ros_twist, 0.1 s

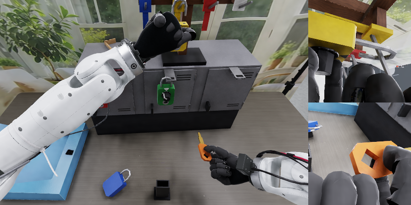R 390 -171 196, 69 70 20, 7 -33 94, 5, tips -24 -146 194, -15 -148 187, -16 -120 109, -5 -119 103, 9 -115 89. L 555 -76 494, 85 -35 -39, 6 -68 73, 20, tips -29 158 176, -16 173 172, -9 140 101, 4 137 77, 16 137 66. Camera 78 -9 697, 73 0 -69, 0 -100 0

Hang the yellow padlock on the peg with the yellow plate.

right_twist: {linear: {x: 0.000, y: 0.000, z: 0.000}, angular: {x: 0.00, y: 0.00, z: 0.00}}
right_gripper: {position: 0.000}
right_thumb: {thumb_x: 0.000, thumb_y: 0.000, thumb_z: 0.000}
right_index: {index_x: 0.000, index_y: 0.000, index_z: 0.000}
right_middle: {middle_x: 0.000, middle_y: 0.000, middle_z: 0.000}
right_ring: {ring_x: 0.000, ring_y: 0.000, ring_z: 0.000}
right_little: {little_x: 0.000, little_y: 0.000, little_z: 0.000}
left_twist: {linear: {x: 0.010, y: 0.000, z: -0.011}, angular: {x: 0.00, y: 0.00, z: 0.00}}
left_gripper: {position: 0.000}
left_thumb: {thumb_x: 0.000, thumb_y: 0.000, thumb_z: 0.000}
left_index: {index_x: 0.000, index_y: 0.000, index_z: 0.000}
left_middle: {middle_x: 0.000, middle_y: 0.000, middle_z: 0.000}
left_ring: {ring_x: 0.000, ring_y: 0.000, ring_z: 0.000}
left_little: {little_x: 0.000, little_y: 0.000, little_z: 0.000}
